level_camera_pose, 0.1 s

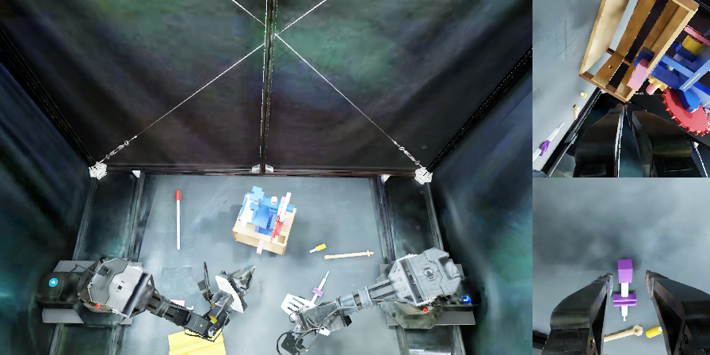R 167 1207 167, 12 97 22, -86 -1 52, 31. L -7 1144 273, 52 25 82, -32 -83 45, 0. Camera 1231, 3 89 45, 100 -3 0
R542802292512597522414499552031 L498786318552525582468417545000

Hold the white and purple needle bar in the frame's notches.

R543804292514597522415501552032
